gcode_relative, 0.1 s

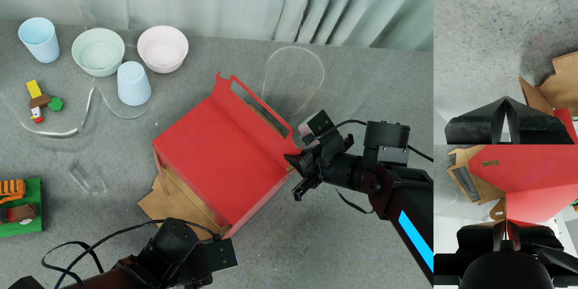R 445 -197 165, 47 59 -66, -67 72 17, 3. L 267 -58 46, 13 -62 -77, 98 22 -1, 0. Camera 168 6 853, 40 -9 -91, -2 -100 8

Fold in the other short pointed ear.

T1 G91 G1 X0.0 Y0.0 Z0.0 A0.0 B0.0 C0.0 S0.0
T2 G91 G1 X5.5 Y2.9 Z-0.2
